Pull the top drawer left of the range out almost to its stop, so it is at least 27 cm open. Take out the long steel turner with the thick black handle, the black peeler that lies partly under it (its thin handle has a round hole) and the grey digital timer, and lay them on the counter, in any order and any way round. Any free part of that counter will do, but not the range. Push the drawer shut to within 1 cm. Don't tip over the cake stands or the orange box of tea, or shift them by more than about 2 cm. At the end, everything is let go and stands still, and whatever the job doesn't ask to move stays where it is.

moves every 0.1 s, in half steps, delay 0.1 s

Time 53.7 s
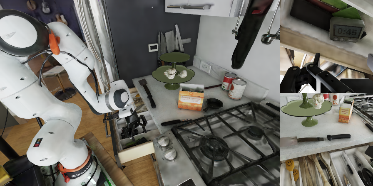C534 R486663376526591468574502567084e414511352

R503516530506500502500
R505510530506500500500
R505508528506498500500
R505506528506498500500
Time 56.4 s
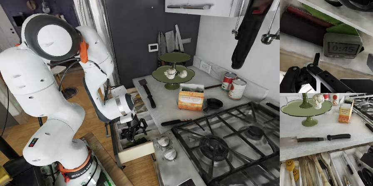C534 R486674380528592472573498568084e438514350

R504534500498504504500
R504532498
R502528498
R502528498
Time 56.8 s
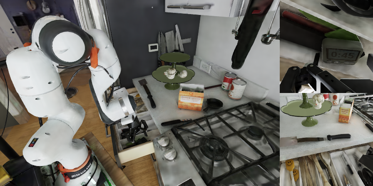C534 R487677380528592472574498568084e444515349

R502528498
R502528496
R500526498
R500520498
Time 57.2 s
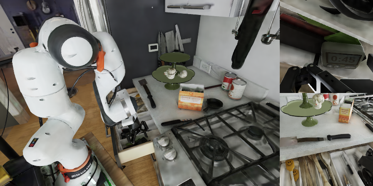C534 R487679380527592472574498567084e449517348

R500514498
R502510496
R502510496
R502508494
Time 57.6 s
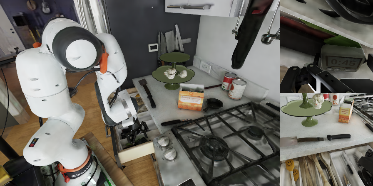C534 R487680380527592472574499567084e451518348

R500508496
R500506498
R500504500
hold
